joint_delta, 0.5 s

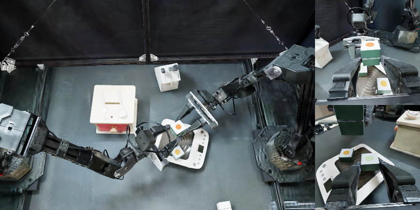R joints -51 23 46 -88 -74 21, 98 -109 69, -52 82 -25, 84 54 -1, 37. L joints -11 26 25 -55 -57 29, 48 -82 140, 52 -85 -12, -85 -53 6, 37. Camera -265 -12 972, 45 -2 -89, -4 -100 0

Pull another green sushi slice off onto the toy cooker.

R497511495501502497495 L500500500500500500463
